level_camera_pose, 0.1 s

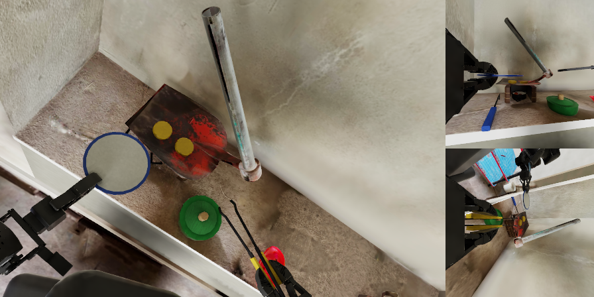R 445 786 -9, -49 34 80, 85 0 52, 32. L 18 836 192, 70 2 72, -2 100 -1, 5. Camera 1004, 36 87 33, 92 -39 0
R611697248451534580585500552032 L505709298570502572498600499005

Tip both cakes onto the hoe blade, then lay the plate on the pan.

R611697248451534580586500552028 L497707297568502573498600499000
